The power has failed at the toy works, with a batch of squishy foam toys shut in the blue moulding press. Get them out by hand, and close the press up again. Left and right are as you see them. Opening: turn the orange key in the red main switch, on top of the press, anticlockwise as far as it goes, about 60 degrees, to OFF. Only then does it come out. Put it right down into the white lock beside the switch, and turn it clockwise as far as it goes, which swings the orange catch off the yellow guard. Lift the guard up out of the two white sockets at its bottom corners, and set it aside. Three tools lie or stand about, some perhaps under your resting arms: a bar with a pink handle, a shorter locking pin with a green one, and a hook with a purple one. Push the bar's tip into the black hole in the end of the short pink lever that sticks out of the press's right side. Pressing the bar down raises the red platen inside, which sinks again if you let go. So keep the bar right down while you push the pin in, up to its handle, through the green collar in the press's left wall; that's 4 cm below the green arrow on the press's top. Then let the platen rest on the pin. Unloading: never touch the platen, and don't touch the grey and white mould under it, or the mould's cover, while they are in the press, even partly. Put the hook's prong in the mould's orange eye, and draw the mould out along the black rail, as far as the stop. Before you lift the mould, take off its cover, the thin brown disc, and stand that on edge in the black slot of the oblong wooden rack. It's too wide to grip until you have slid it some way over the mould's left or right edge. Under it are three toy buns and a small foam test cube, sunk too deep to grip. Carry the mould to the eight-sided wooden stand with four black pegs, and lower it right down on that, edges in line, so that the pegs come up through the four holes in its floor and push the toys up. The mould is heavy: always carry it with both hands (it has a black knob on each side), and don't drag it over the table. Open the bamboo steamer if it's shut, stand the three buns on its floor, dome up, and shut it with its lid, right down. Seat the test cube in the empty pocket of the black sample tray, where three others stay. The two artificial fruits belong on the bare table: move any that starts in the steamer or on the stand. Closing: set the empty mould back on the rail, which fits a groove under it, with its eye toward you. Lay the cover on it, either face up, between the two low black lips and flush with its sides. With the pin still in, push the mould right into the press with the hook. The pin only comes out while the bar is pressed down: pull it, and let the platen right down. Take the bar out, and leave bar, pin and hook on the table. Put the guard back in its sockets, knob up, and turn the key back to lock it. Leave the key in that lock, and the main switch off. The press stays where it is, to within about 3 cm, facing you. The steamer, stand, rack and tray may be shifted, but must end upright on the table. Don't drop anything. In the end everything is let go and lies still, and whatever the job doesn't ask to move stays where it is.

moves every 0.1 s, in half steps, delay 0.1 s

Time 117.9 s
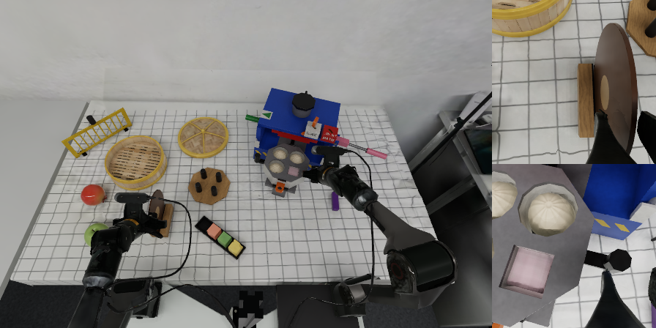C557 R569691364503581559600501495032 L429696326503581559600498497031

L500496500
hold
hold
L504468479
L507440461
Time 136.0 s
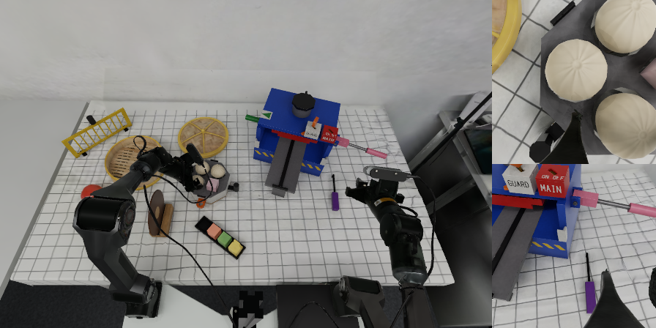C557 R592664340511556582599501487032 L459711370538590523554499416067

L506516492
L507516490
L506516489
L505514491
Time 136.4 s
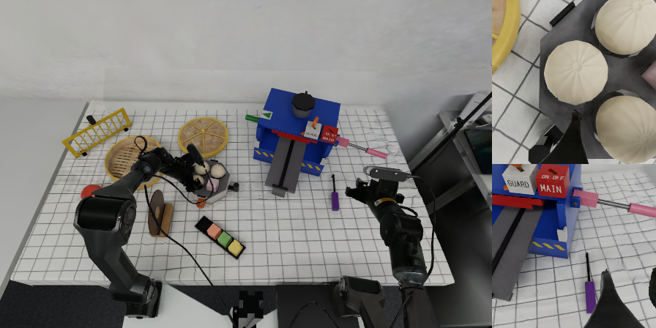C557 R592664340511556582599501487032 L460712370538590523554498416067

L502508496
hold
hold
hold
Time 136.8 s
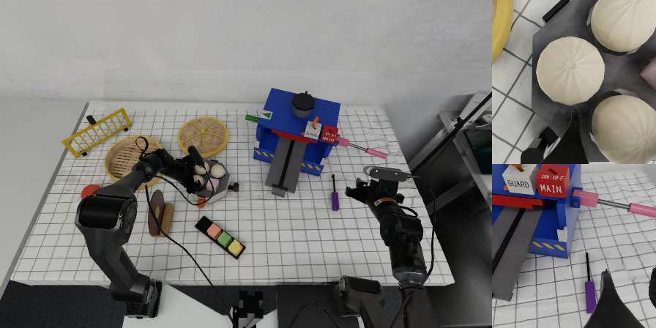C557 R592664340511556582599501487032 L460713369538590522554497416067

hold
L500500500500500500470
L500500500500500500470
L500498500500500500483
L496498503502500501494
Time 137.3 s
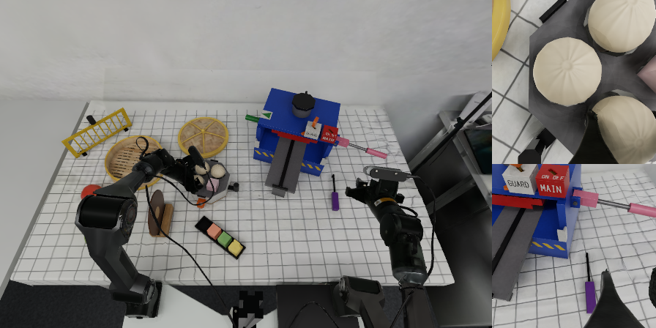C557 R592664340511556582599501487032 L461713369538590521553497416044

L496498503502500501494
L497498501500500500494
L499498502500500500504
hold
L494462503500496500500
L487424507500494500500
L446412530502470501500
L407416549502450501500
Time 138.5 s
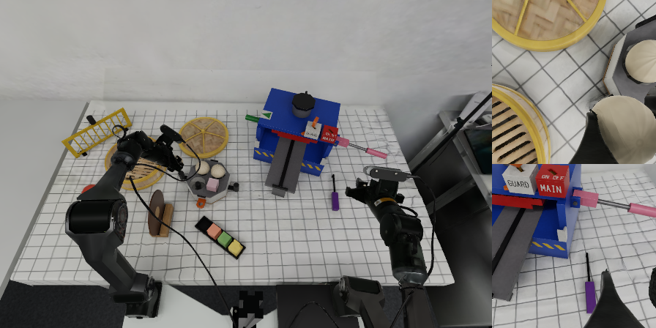C557 R592664340511556582599501487032 L436696382525589537585499447044

L360500569496422498500
L359512571498422499500
L360524574501422498500
L361530576503424499500
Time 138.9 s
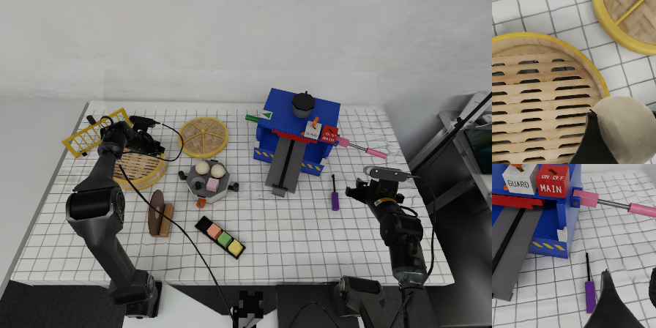C557 R592664340511556582599501487032 L414699392508590542599497488044

L372542568502430501500
L384548562502436501500
L421556542504458502500
L453560525504476502500
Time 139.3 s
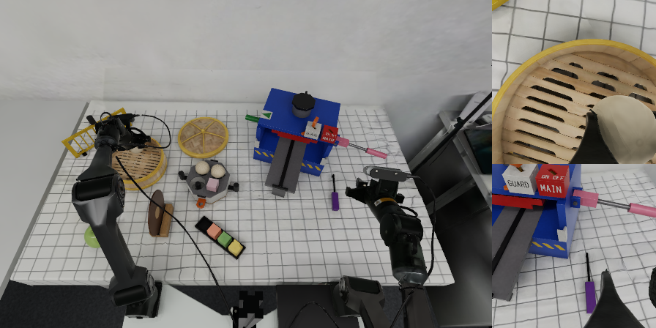C557 R592664340511556582599501487032 L396709401493591541597497523044

L478560516504490502500
L489560508504494502500
L494538503
L496516503
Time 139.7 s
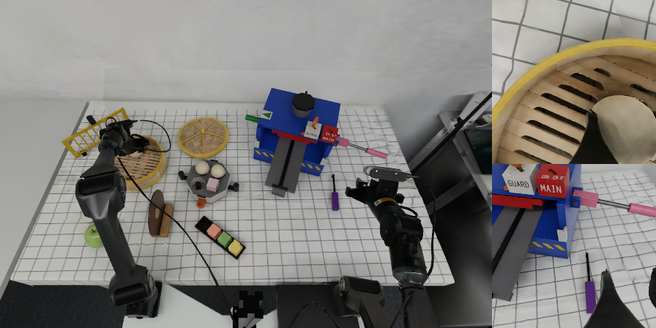C557 R592664340511556582599501487032 L394719402491590542596497527044

L496500503
L496500503
L496500503
hold
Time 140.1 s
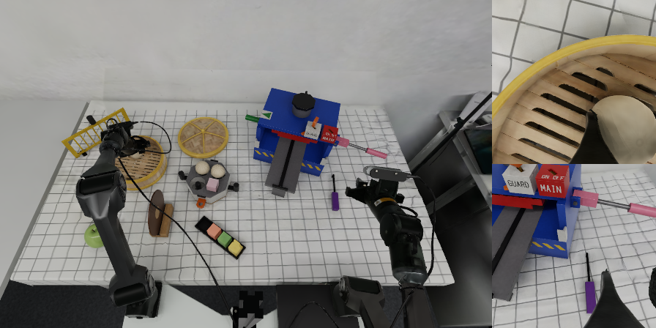C557 R592664340511556582599501487032 L394719403491590543596497528044

hold
hold
hold
hold
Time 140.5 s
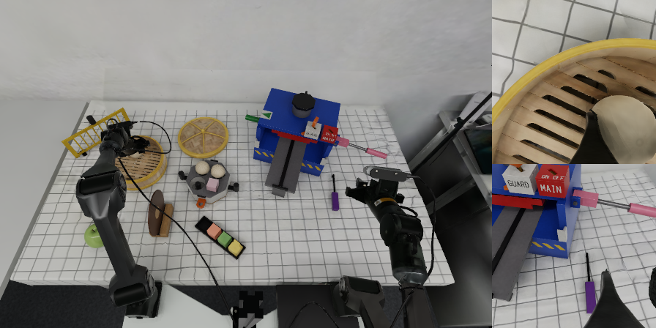C557 R592664340511556582599501487032 L393719403490590543596497528044

hold
hold
L501502498500502500525
L501502498500502500525
L501500498500502500515
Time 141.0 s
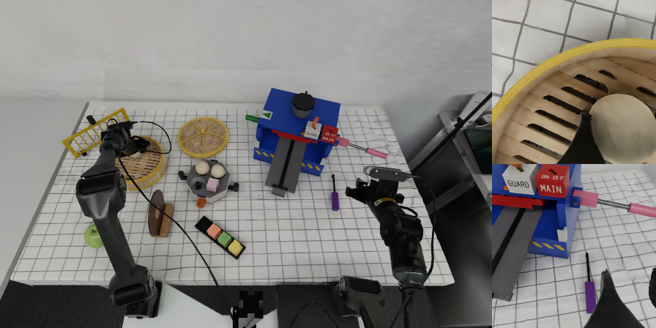C557 R592664340511556582599501487032 L393719403490590543596497528066

hold
L505458491
L507420481
L542392468500520500500
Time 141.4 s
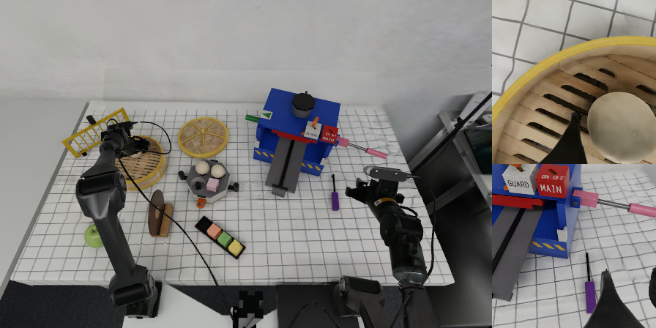C557 R592664340511556582599501487032 L394716402490590542596498527068

L574378457503538499500
L611392452503560499500
L642412448504574497500
L657440446505584496500
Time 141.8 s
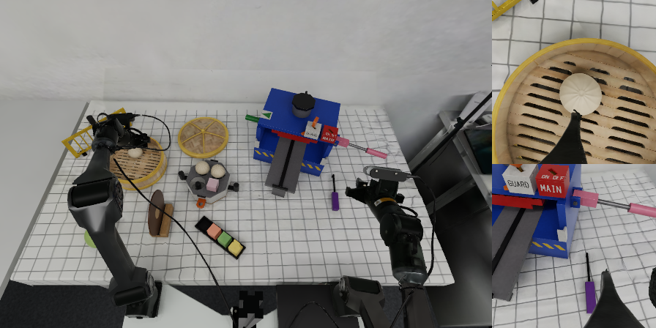C557 R592664340511556582599501487032 L406698396501589546600499500068

L660458444505586496500
L657482445505586496500
L657498445505586496500
L656516444505584496500
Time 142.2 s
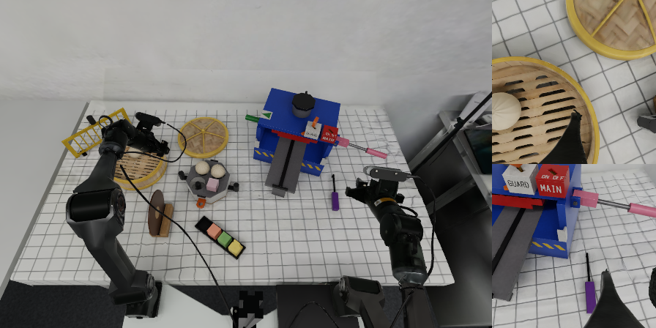C557 R592664340511556582599501487032 L431694389524588541588498453068

L655528441505584496500
L635528449505574496500
L615526456503564495500
L573514473503538495500
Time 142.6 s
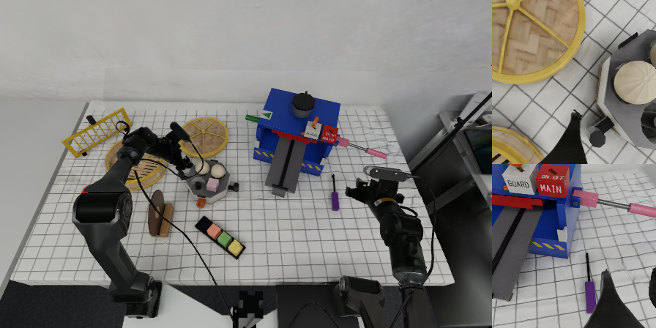C557 R592664340511556582599501487032 L454699383540586530560500420068

L539508482498518495500
L516504490496506495500
L510500494
L507500495
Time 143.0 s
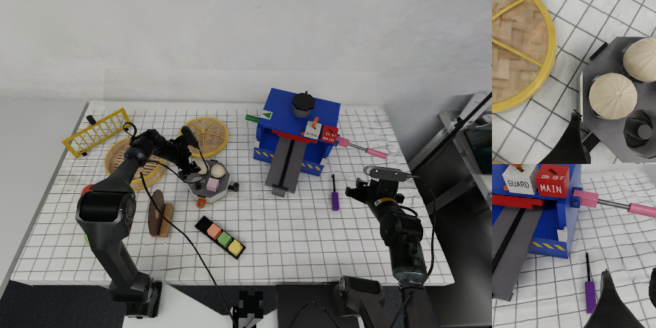C557 R592664340511556582599501487032 L458701382543586527554500416068

L509498496
L506498497
L505498498
L504498500
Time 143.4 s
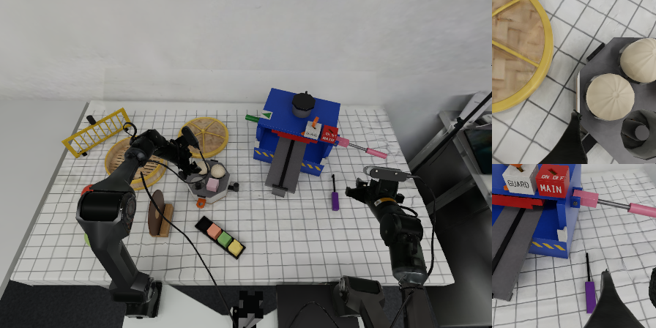C557 R592664340511556582599501487032 L458701381544586526554498416068

L502498501
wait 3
L512526506
L527554514
L534568518
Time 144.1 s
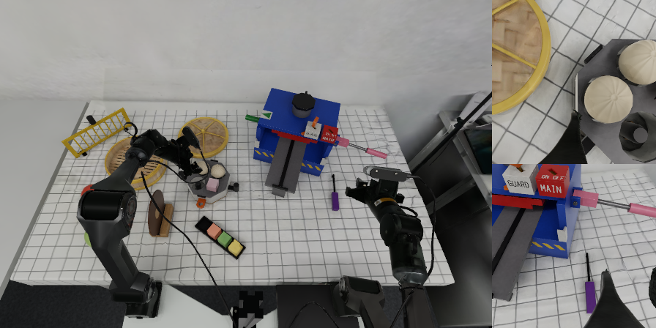C557 R592664340511556582599501487032 L461703382545586525553497415068

L531572518
L517548511
L505524507
L499508502
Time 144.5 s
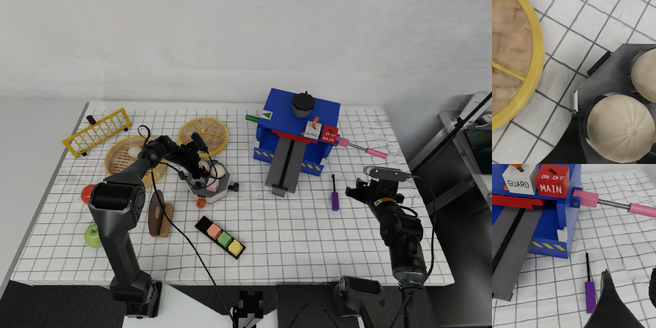C557 R592664340511556582599501487032 L465712384545586524553496415068

L497504501
L497504501
L497504501
L498504499
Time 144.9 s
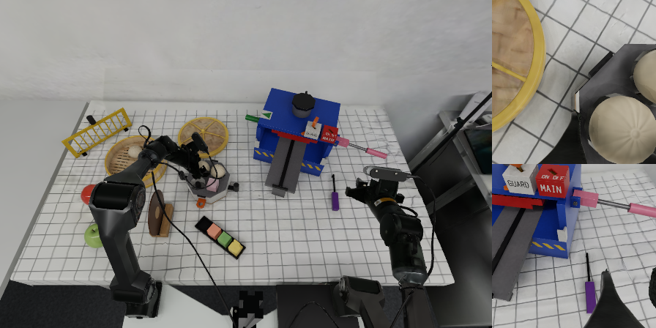C557 R592664340511556582599501487032 L464712384545586525553497416068

hold
hold
hold
hold
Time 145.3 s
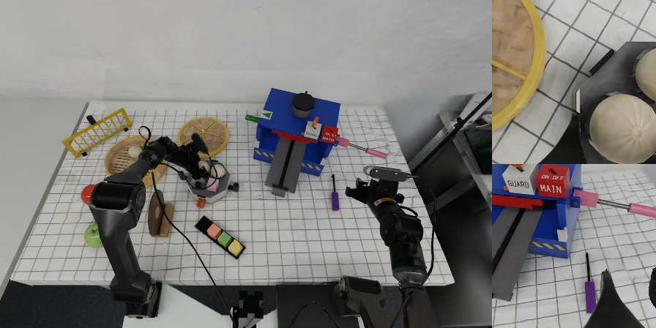C557 R592664340511556582599501487032 L464713384545586525554497416068

hold
L500498500502502501469
L500500500502502501469
L500498500500500500483
L500498500500500500495
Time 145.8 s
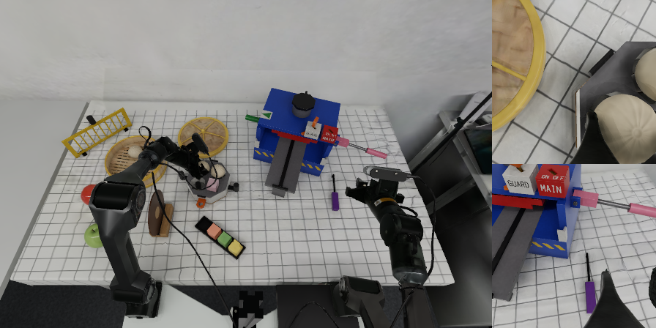C557 R592664340511556582599501487032 L464713384544586525553497415043

L500498500500500500495
L500498500500500500495
L500498500500500500505
hold
L490458502500496500500
L481418501500494500500
L428404512500476500500
L379408520502460501500
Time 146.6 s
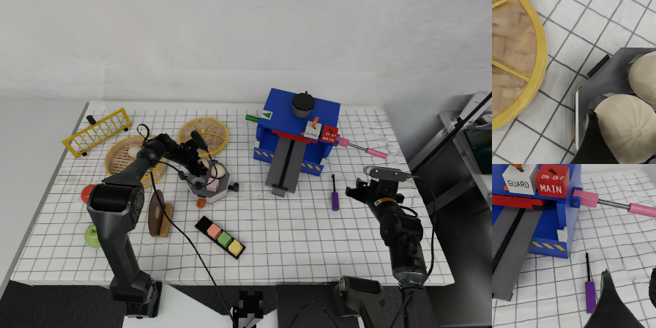C557 R592664340511556582599501487032 L462704384544586526556497417043

L337438528502446501500
L322460529502440501500
L324492530500440500500
L327514529502442501500
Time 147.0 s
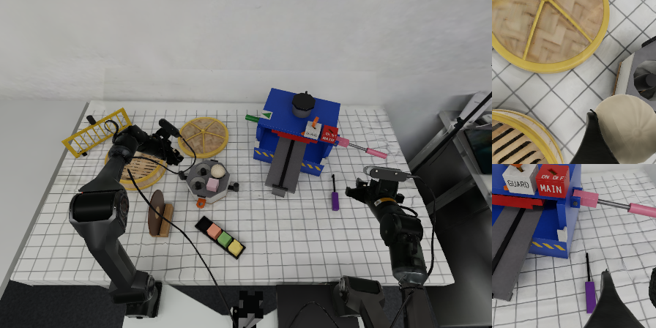C557 R592664340511556582599501487032 L435697387534586539579496439043

L337540532503446504500
L344562531501448503500
L389578523501462503500
L431584516502476501500
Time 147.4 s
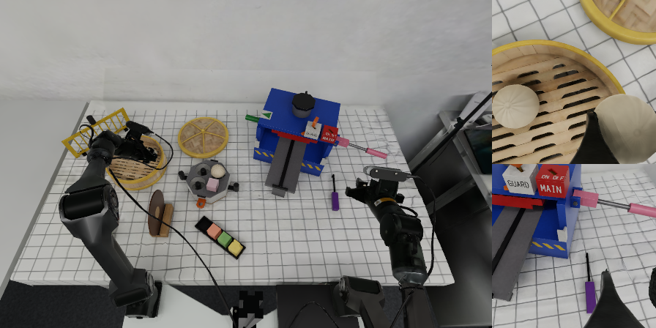C557 R592664340511556582599501487032 L410706390521586547593497464043

L468582510502488501500
L487580507
L491552504
L493524505
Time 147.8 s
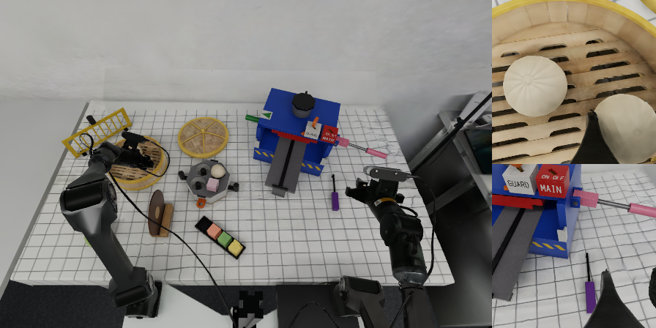C557 R592664340511556582599501487032 L407719391519586547595497468043

L494506503
L494500503
L494502503
L494502503
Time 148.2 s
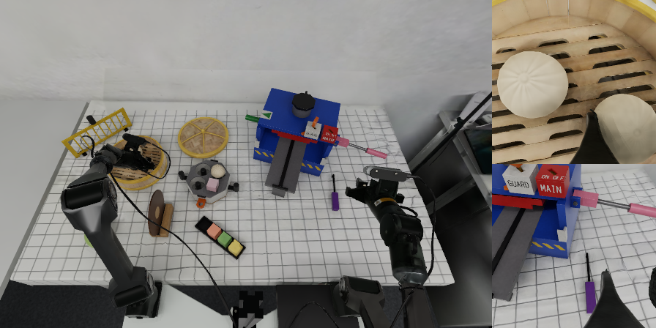C557 R592664340511556582599501487032 L407719391518586548595497468043

L495502502
hold
hold
hold
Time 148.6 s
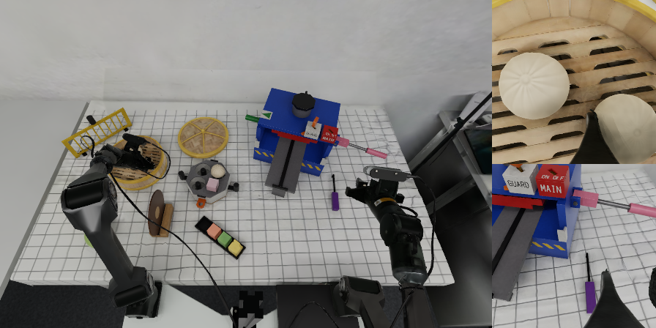C557 R592664340511556582599501487032 L407719391518586548595498468043

L500500500500500500526
L500500500500500500526
L500500500500500500515
hold
